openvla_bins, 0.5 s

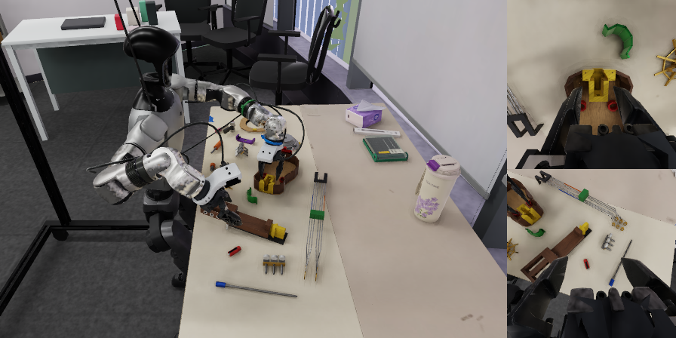R -48 100 878, 61 48 63, 35 55 -76, 81. L 52 22 1186, -9 93 36, -93 -20 30, 46. Camera 768, 0 -81 -59

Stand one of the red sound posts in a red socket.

128 128 128 128 128 128 255 127 134 131 128 128 128 146
